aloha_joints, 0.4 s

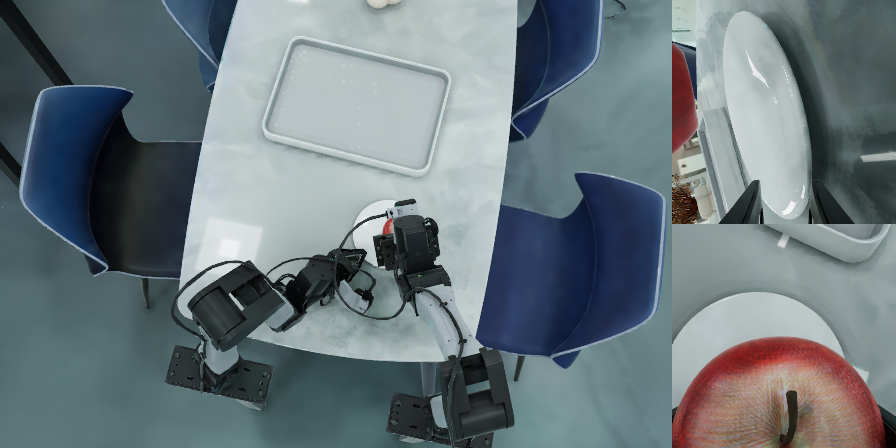R joints 26 85 44 -9 5 0, 347 -79 96, 62 21 -76, 39 -92 7, 79. L joints -38 102 19 53 -1 89, 297 -1 32, 69 -53 -49, -39 29 -87, 25. Camera -116 -38 1499, 31 7 -95, 21 -98 0
[-0.668, 1.778, 0.334, 0.929, -0.018, 1.557, 0.25, 0.446, 1.477, 0.775, -0.164, 0.082, -0.008, 0.81]

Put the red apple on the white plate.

[-0.688, 1.360, 0.285, 0.467, -0.066, 1.522, 0.25, 0.555, 1.597, 0.853, -0.130, 0.209, 0.108, 0.70]
